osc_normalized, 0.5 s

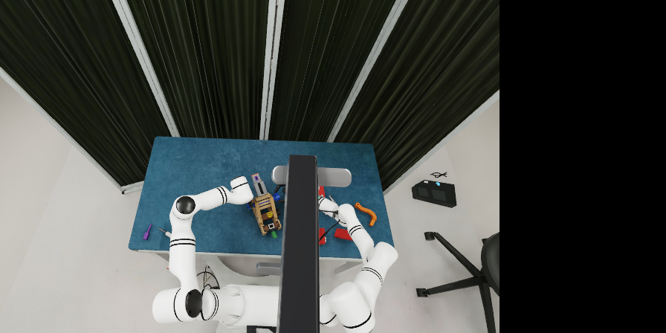R 459 -64 118, -40 88 -24, 91 36 -20, 35, tips -9 74 133, -8 131 139, -15 90 84, -33 89 79, -52 94 76. L 407 56 116, -49 -48 -73, 70 29 -66, 19, tips -7 71 134, -5 115 141, 5 84 86, 23 85 82, 42 91 79. Camera -11 51 1268, 48 1 -88, 4 -100 1

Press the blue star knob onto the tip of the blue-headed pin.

[0.004, -0.023, 0.004, 0.005, 0.004, -0.002, 1.00, 0.000, 0.000, 0.000, 0.000, 0.000, 0.000, 0.000, 0.000, 0.000, 0.000, 0.000, 0.000, 0.000, 0.000, 0.000, -0.002, -0.010, 0.001, -0.004, 0.000, -0.002, 1.00, 0.000, 0.000, 0.000, 0.000, 0.000, 0.000, 0.000, 0.000, 0.000, 0.000, 0.000, 0.000, 0.000, 0.000, 0.000]
